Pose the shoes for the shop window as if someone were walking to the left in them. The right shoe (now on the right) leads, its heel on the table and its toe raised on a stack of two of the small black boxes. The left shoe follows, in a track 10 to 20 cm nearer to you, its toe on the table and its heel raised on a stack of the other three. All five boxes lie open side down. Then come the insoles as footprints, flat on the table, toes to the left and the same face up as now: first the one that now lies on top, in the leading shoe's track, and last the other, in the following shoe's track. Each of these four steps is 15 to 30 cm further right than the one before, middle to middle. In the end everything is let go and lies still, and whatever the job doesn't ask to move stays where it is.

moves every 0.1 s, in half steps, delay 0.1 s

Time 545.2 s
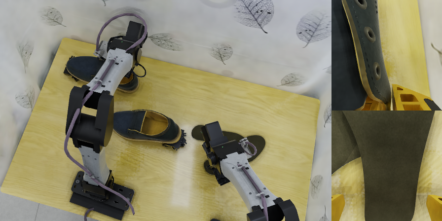C573 R545760286514599506540500408084 L460748369473592529542484589007

R511516495
R509510496
R509506496
R508506498
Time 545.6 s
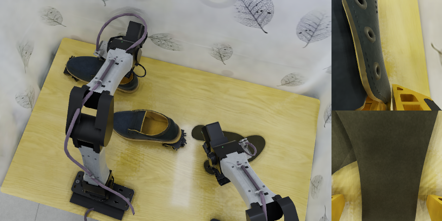C573 R546762286514599505539499408084 L460748369473592529542484589007

R507506496
R507506496
R507504496
R506502498
R504502499
R504502499
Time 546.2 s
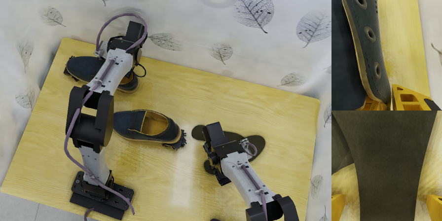C573 R546762286514599505539499408084 L460749369473592529542484589007

R504502499
R504502499
R504502499
R504502499
R504502499
R504502499
R504502499
R504502499499502498495 L499500498500500500529
R504502499499502498495 L500500500500500500529
R503502497499502498490 L500498500500500500520
R503502497499502498490 L502492506
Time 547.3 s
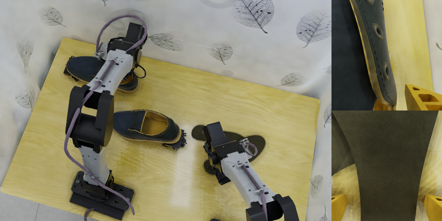C573 R546762286514599505539499408077 L460750368473592528541485590035

R503502497498500499490 L502492506
R503502497498500499490 L502492506
R503502497499500498490 L502492506
R503502497499500498490 L502492506
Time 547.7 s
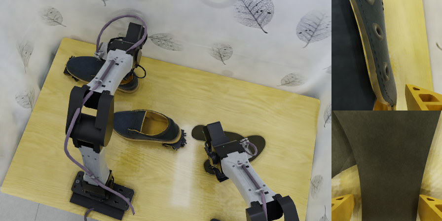C573 R546762287514599505539500408062 L460750368473592528541485590035

R503502497498500499490 L502492506
R503502495498500499490 L502492506
R503502495498500499490 L502492506
R501502496498500501495 L502494506
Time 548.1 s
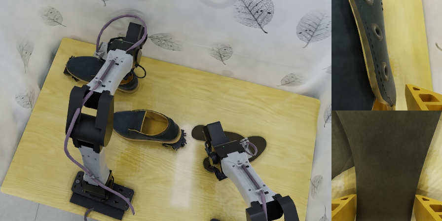C573 R546762287514599506539500408055 L460749369473592528541485590035

R501502496498500501495 L501496504
R500480506509500502495 L501474504508500498500
R498460515518500506505 L502450506514500496500
R499448521516492506500 L512428491510500497500
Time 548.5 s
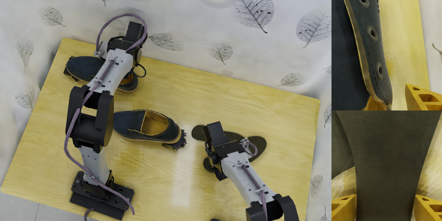C573 R546762287514599506539500408055 L460749369473592529541484590035

R496438532516484504500 L524408475504500499500
R493444535512480505500 L527414476502500499500
R488448549514472507500 L519416476507496494500
R489454553514466507500 L501418471510492491500
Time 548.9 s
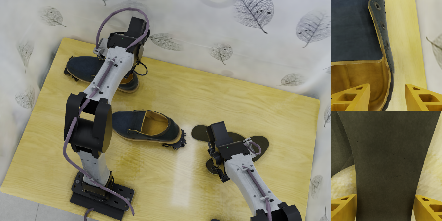C573 R548758286514599505544499410055 L462738365473593527542486590035

R489458551512464507500 L493420467510490489500
R488464549508462508500 L473428468514486482500
R488468549506460507500 L452444467514480476500
R486472547506458507500 L436462461510478475500
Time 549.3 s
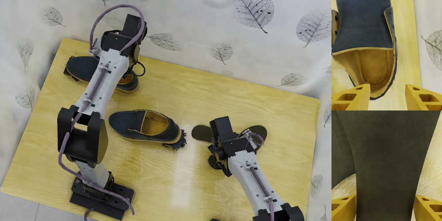C573 R549755290513599507556499417055 L461727360477593529536480591035

R486474547506458507500 L430480452505478474500
R487474547506456509500 L433492449503480470500
R487474547506458509500 L438494454503482472500
R487474547506454509500 L439492456504484470500
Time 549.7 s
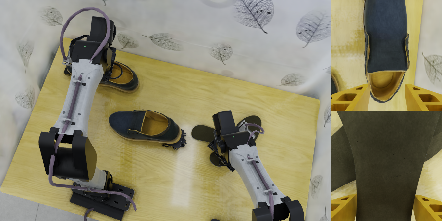C573 R549755294511599507571497429055 L448721354485594531519472594035

R487474551506450507500 L441492456504486470500
R485474545508460506500 L457498464502492477500
R486474547508456508500 L485504475500500485500
R489474551506452509500 L508512481497506490500
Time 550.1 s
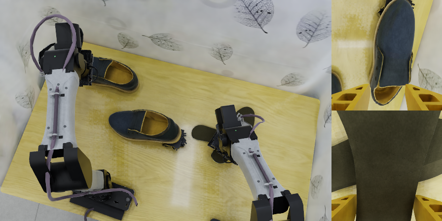C573 R550754297509599506582496443055 L437718350492594533504467594035

R490474556506446509500 L508514483497506495500
R488476557506442509500 L504512484497504497500
R488474557506440509500 L502512485
R488474557508438508500 L502512485
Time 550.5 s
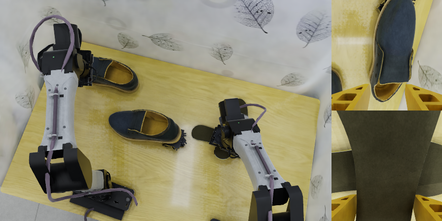C573 R551754301507600505592496462055 L438718350496594534504466594035

R488476557509438510500 L499506490
R488476557509438510500 L498502494
R488476557509438510500
R488474557509438510500
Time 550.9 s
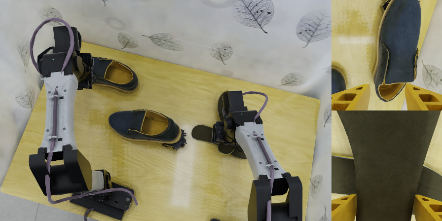C573 R552754306504600504600496492055 L438719348497594533505468594035

R488474557511438510500
R486476557511440511500
R486476557511440511500
R488476557511438511500
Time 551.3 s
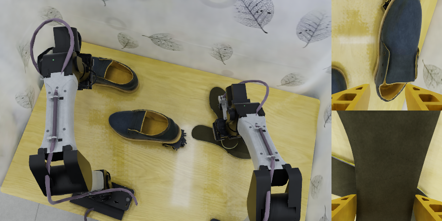C573 R553754311501600503598498520055 L438719348497595532505468595035

R488476557511438511500
R488476557511438511500
R486478557514438513500
R486480557514438513500
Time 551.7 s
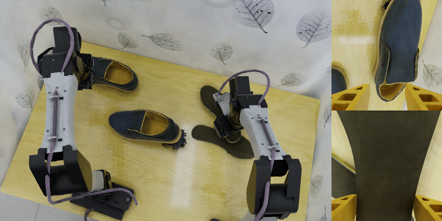C573 R554755316499600502589501546055 L438719348497595532505468595035

R486480555514440513500
R486480555514440513500
R486482557514440513500
R486484557516438512500
